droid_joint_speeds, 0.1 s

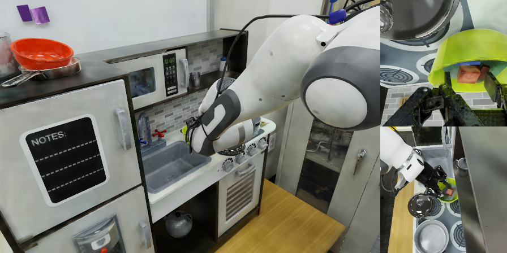R joints 13 55 -22 -90 19 184 7, 834 -115 118, 65 -25 -72, 35 94 -1, 48. Camera 199 424 584, 69 -54 -48, -63 -78 -4

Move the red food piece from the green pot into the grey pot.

[0.00, -0.02, 0.00, -0.03, 0.00, 0.00, -0.01, 0.45]
